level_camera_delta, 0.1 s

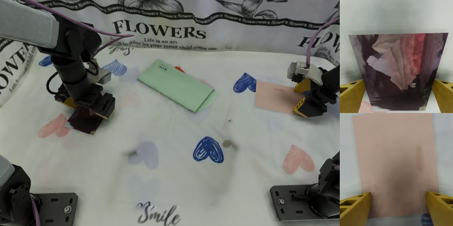R 375 505 390, -39 91 14, 34 1 94, 72. L -215 507 351, -1 100 -2, 94 0 -33, 88. Camera 520, 1 83 56, 100 -1 0

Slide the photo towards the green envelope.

R501489500497502494499 L512496495501505500495
